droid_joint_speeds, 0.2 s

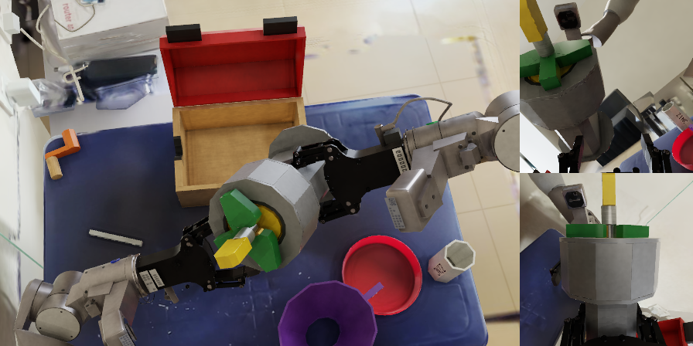R joints 101 64 -111 -103 45 -27 45, 387 -66 308, 1 90 -43, 79 26 56, 54. L joints -3 26 21 -90 -13 -53 -51, 345 10 233, 9 -96 26, -69 -25 -68, 69. Camera 153 12 988, 36 -5 -93, -14 -99 0

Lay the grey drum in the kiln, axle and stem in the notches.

[0.51, -0.28, 0.13, 0.05, 0.34, 1.10, 0.34, 0.46, 0.00, 0.00, 0.00, 0.00, 0.00, 0.00, 0.00, 0.00]
